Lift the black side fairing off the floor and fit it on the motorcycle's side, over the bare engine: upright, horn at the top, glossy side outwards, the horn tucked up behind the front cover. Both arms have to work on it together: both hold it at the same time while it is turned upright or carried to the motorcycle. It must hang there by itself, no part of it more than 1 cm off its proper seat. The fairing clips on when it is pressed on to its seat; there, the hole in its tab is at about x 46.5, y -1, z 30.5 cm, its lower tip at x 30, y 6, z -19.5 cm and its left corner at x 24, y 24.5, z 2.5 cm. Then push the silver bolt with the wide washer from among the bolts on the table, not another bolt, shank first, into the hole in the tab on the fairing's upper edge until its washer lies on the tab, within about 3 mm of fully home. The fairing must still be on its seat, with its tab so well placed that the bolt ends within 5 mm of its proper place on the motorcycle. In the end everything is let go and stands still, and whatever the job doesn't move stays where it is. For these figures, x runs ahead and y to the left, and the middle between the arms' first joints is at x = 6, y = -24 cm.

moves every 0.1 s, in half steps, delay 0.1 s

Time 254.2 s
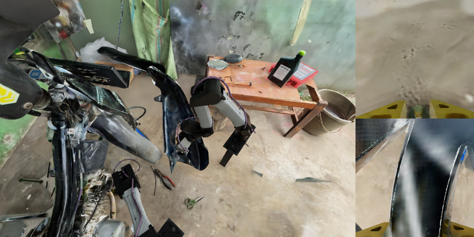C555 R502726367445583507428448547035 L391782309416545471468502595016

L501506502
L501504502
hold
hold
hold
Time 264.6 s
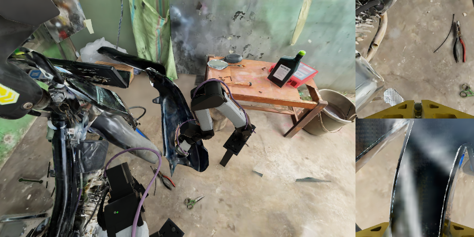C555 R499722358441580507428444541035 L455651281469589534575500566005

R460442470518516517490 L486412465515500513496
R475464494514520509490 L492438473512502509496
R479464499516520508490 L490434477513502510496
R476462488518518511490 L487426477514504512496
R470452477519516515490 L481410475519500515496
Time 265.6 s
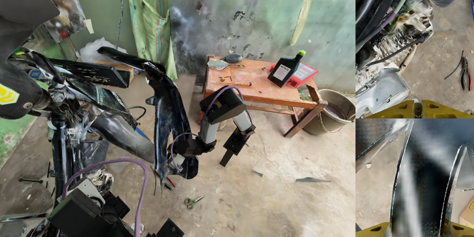C555 R488708342428565521442425533035 L445623267452578541565500576005

R456410465529524535490 L491422494532504516496
R462412473529526535490 L492432499535502506496
R465414477532526536490 L492436506536500501496
R466418475533526533490 L492436506539496498496
R477442490528522524490 L502452513530502503496
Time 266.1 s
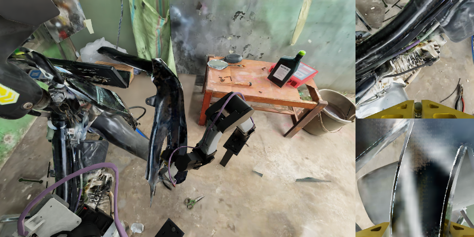C555 R479693329416544532463411526035 L440611260443569546554488584005

R476450485529520521490 L504454512530500503496
R475456481532518519490 L503452510530498503496
R475464481531516514490 L498452507528496504496
R467456467529512515490 L495454506527496502496
R464452462529512518490 L496458508527494502496
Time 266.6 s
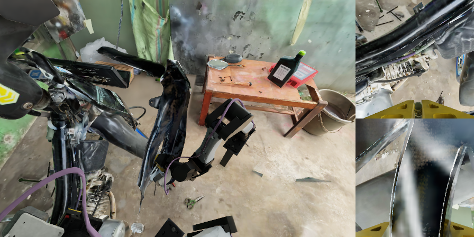C555 R472684322413527540479404518035 L438605259442564551545473585005

R461454459528512517490 L496456505527492502496
R463458448528506511490 L494456505528488501496
R464462439529498505490 L494454505530486500496
R469470443527496499490 L495458506528488501496
R470480435528490494490 L494460505528486501496
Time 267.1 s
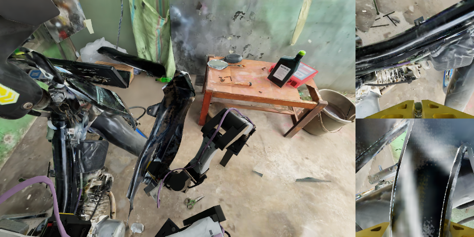C555 R464675312411512543491401507035 L435600257440560553535461585005

R470488427529486488490 L494460505530486500496
R473494428528484487490 L495462506528486501496
R465500421528480484490 L493462508530486500496
R457508417531476481490 L493462508530484500496
R455512421531476481490 L492462506528484504496
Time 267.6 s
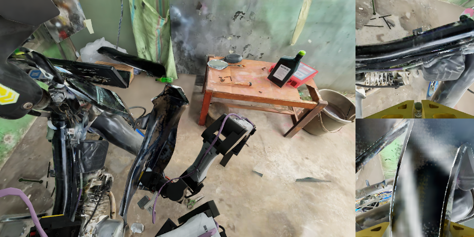C555 R459670300408507539491400497035 L434597256438557554522447582005

R451516419533474480490 L490462503528484504496
R447514417533472477490 L488462504528482504496
R448512422530472480490 L490464507525484506496
R447520427525472473490 L492466509526482505496
R453528438523472470490 L492472509528482504496
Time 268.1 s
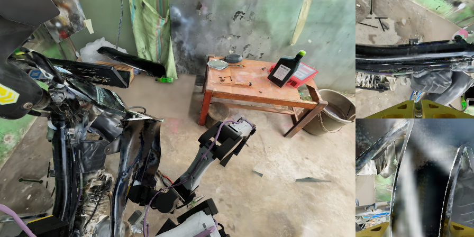C555 R449669287405509529485402483035 L431595255434553553507434575005

R460532450518476471490 L492476509525484503496
R464538462511474474490 L495478506516490505496
R470540470505474481490 L496478505509496508496
R469536476499474486490 L496482501504498509496
R472524483496480491490 L497482502501500512496
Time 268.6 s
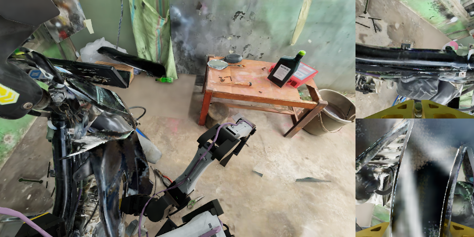C555 R444674279403520515476406474035 L431594256431549553499426567005

R472512486494482495490 L497482502500500513496
R475504484490484497490 L498484504501502512496
R475502484489482498490 L500490503500502507496
R476506485487482500490 L501494504
R478506487487482500490 L501498504
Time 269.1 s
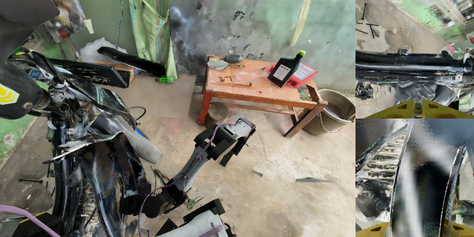C555 R442679277403525506474407472035 L430591256429546553502426567005

R480502490488486501490
R484498492490492503490
R487494492491494504490
R490490493491496504490
R488490494491498504490
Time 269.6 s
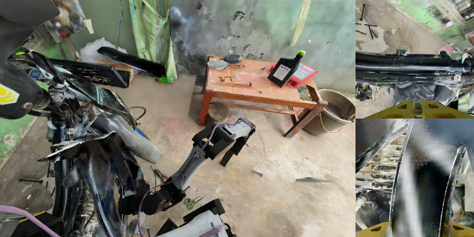C555 R441681277404527500474407473035 L430591256429545553503426567005

R489488496491498504490
R489488496492498506490
R489488498494500505490
R492486499495500504490
R493486498
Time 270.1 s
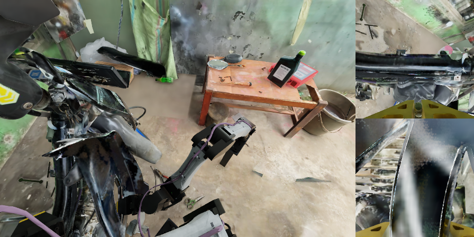C555 R440682276404527498475407475035 L430591256429545553503426567005

R495486496
R496488495
R500494497
hold
hold
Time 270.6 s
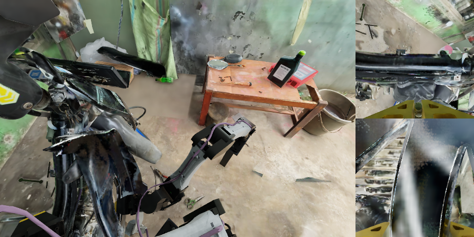C555 R439680276403525498476406476035 L430591256429545554503426567005

hold
R499510496496498501490
R497518492491498502490
R496526491487496502490
R496532491484494502490
R496534491483494501490
R496540491478492501490
R497546492476492501490
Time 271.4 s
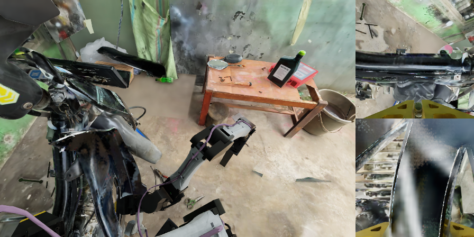C555 R439681276403523497478404480035 L430591256429545554503426567005

R498550491474492499490
R501554492473492498490
R503558490474494495490
R505560494474496492490
R503560498477498490490
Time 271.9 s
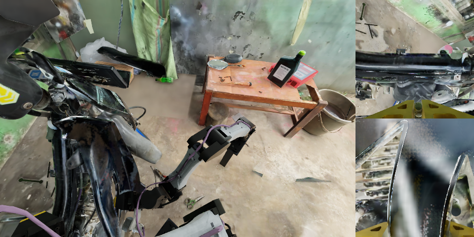C555 R436682279402519499481402489035 L430591256429545554503426567005

R508564507479502486490
R511568514481504482490
R515568519483506481490
R517570525486506478490
R517568525487504477490
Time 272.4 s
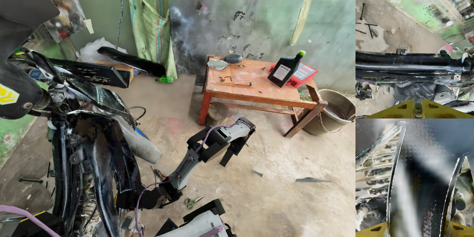C555 R437683280402519501481402495035 L430591256429545554503426567005

R513564528489506476490
R513560533488510474490
R513556533488510474490
R509544536488510474490
R505532536487512472490
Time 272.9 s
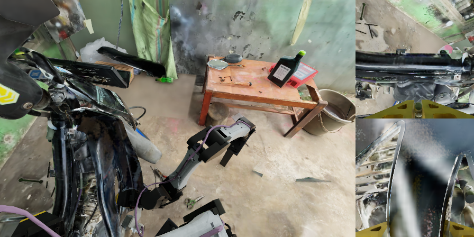C555 R437685282403522505478402498035 L430591256429545554503426567005

R504528535488510474490
R503520528493506478490
R500510523494502482490
R497498520496502488490
R496492518497500490490
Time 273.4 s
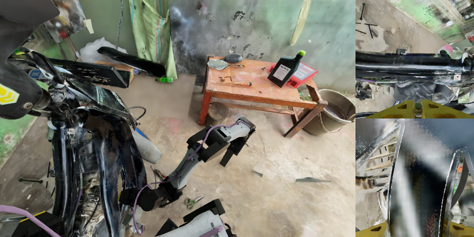C555 R438690284405529508471404503035 L430591256429545554503426567005

R496492518497500490490
R496492518498500491490
R495492516498500494490
R493492518
R495490516
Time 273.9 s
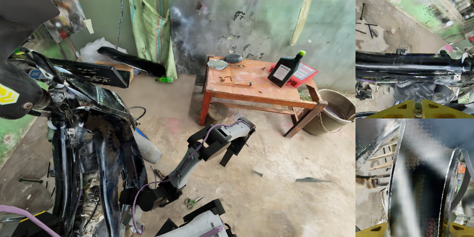C555 R439690284406532508468405503035 L430591256429545554503426567005

R495492516
R496502508
R498510501499500498490
R498510501
R499516496498500501490
R500520493
R502526489
R500526487
R500524490497498502490
R501522492
R501520494496498501490
R500518497494498499490
R500518500493498500490
R500516503493498500490
R500516503493498500490
R501516502493498500490
R501516502493498500490
R501516502493498500490
R501516502493498500490
R501516502493498500490
R501516502494498499490
R501516502
R515512496
R530510490497498500490
R532506486
R533496485
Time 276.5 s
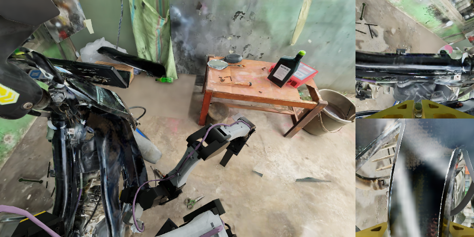C555 R439693285406535506466406507035 L430591256429545554503426567005

R530480480506498505490
R525476481505498506490
R521472484503498508490
R514468489502500509490
R514468495502500509490
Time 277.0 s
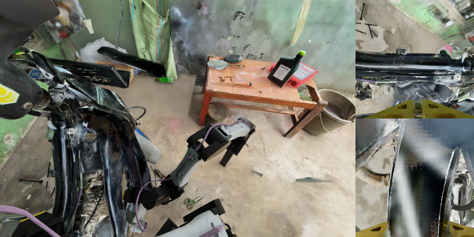C555 R442695286407536505464407507035 L430591256429545554503426567005

R512470499502502509490
R510470503502502509490
R504470505502502509490
R500470503503502508490
R494468502503504508490
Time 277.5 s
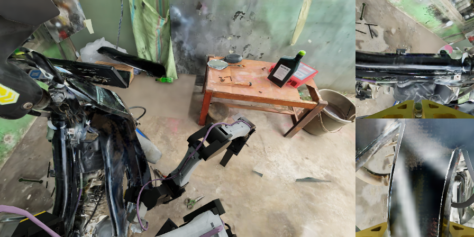C555 R442695286407536504464407508035 L430591256429545554503426567005

R491466504503506508490
R492466503503504508490
R495466496505504506490
R500468493505502506490
R500468490505502506490
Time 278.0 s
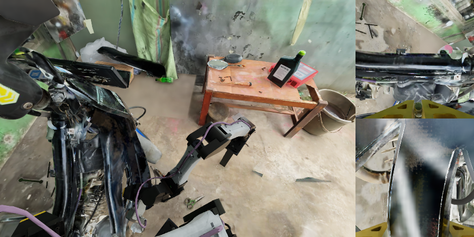C555 R441695288407536505465407510035 L430591256429545554503426567005

R500468490505502506490
R500468490505502506490
R500470493506502505490
R499474498506502505490
R502482499506502505490
R504494499505502504490
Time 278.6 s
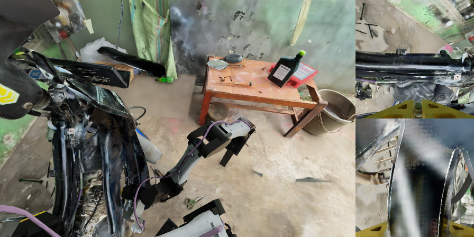C555 R440691288406534506467406510035 L430591256429545554503426567005

R505504496
R505506496
R502506496
R502506499
R500506500
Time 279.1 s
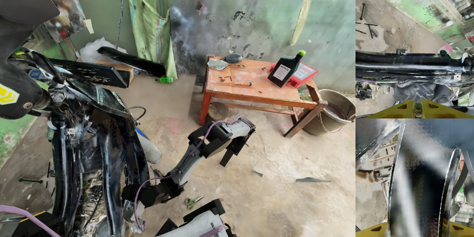C555 R441690287406533508468406507035 L430591256429545554503426567005

R500506500
R494498502499504498490
R488488501499508498490
R483482501498510497490
R482484503499514496490
R486498508500516493490
R491512512502516489490
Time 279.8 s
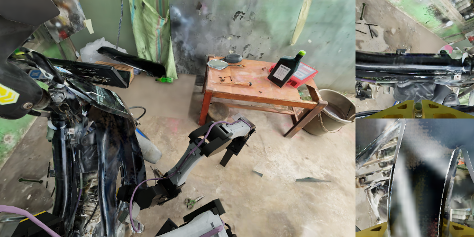C555 R437683286405530510471405510035 L430591256429545554503426567005

R492524513502516489490
R489528518504518489490
R487530522507520490490
R487530525507522490490
R488532527508522491490
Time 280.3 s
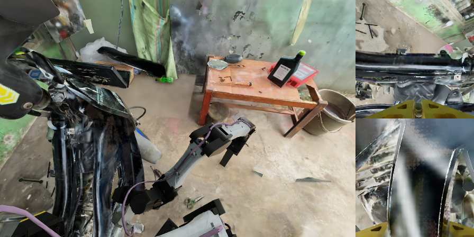C555 R434681284406532514470406515035 L430591256429545554503426567005

R489532526508522491490
R489530526508520491490
R489530526510520490490
R495530524508516491490
R500530523510514493490
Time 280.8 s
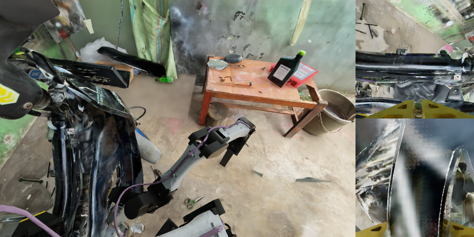C555 R431681285408534522470406518035 L430591256429545554503426567005

R503530520510510493490
R503530520510510493490
R505530519510510493490
R503530520510508493490
R505528519510508493490
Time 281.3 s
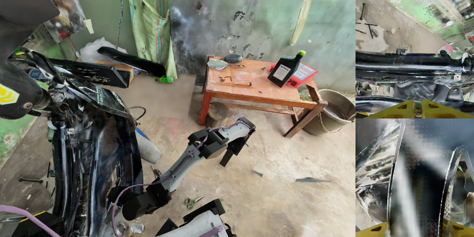C555 R431681285409534524470406519035 L430591256429545554503426567005

R505528516508506494490
R504524512508504494490
R503518508504500495490
R501512502
R500508497
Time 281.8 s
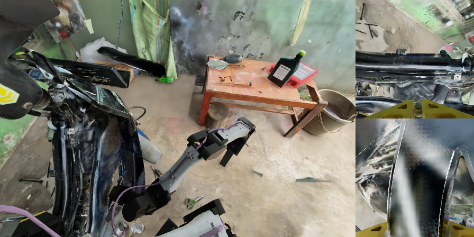C555 R432683288411534529469406516034 L430591256429545554503426567005

R501508494
R503504498499496496490
R503500500498496494490
R504496502497496492490
R507490502495496494490
R503484498494496495490
R498476497492498496490
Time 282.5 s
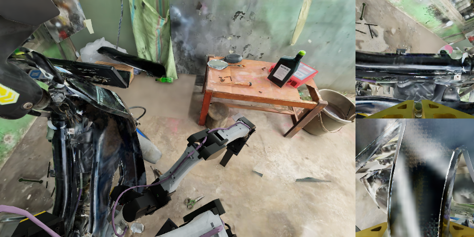C555 R433685288412537530466407514034 L430591256429545554503426567005

R496470495490498497490
R492462493490498500490
R491462494490498500490
R491462494490498503490
R491464494490498503490
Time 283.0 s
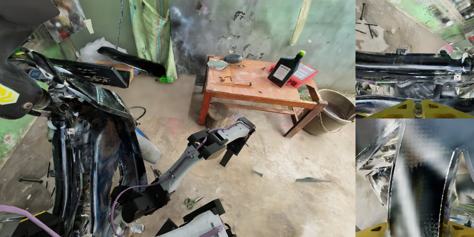C555 R433686288413540530462408513034 L430591256429545554503426567005

R492466496491498504490
R492466496489498506490
R492464496489498506490
R492464496489500506490
R494464495491500504490
